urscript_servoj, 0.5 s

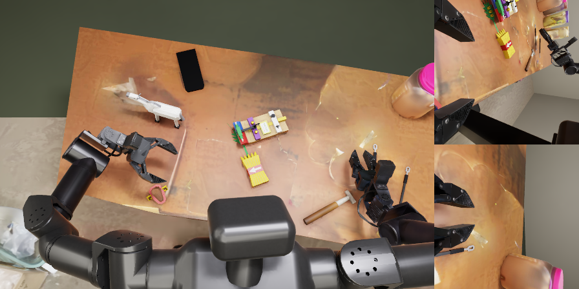R joints -81 -85 148 -104 -82 -42 -24, 394 -476 82, 85 -7 -53, -9 -100 0, 32. L joints -30 58 -49 -80 30 -22 -82, 331 192 129, -30 -81 -50, -94 35 0, 99. Camera 13 58 1315, 32 -1 -95, -1 -100 1
servoj([-1.4080, -1.4815, 2.5903, -1.8194, -1.4376, -0.7398, -0.4126]) # right
rq_move(176) # right
servoj([-0.5203, 1.0095, -0.8580, -1.3878, 0.5302, -0.3883, -1.4324]) # left
rq_move(9) # left

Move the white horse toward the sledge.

servoj([-1.3603, -1.4648, 2.6073, -1.7447, -1.4933, -0.8241, -0.3493]) # right
rq_move(175) # right
rq_move(8) # left
